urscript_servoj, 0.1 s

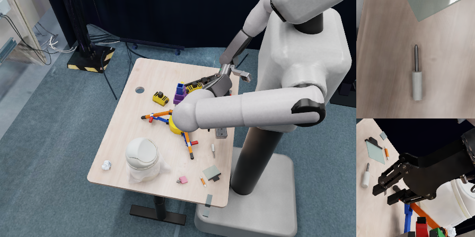R joints 14 60 -79 -71 -61 -49 -55, 210 -158 127, 18 97 -16, 54 3 84, 14. L joints -68 0 122 -89 69 -52 -40, 198 -49 68, -1 0 -100, 97 24 -1, 29. Camera 214 696 1121, 11 -59 -80, -98 -19 0
servoj([0.2374, 1.0468, -1.3724, -1.2344, -1.0710, -0.8606, -0.9524]) # right
rq_move(206) # right
servoj([-1.1788, -0.0083, 2.1273, -1.5592, 1.2018, -0.9024, -0.6965]) # left
rq_move(150) # left

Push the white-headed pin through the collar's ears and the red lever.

rq_move(255) # right
servoj([-1.1731, 0.0065, 2.1359, -1.5660, 1.2189, -0.8943, -0.6928]) # left
rq_move(151) # left
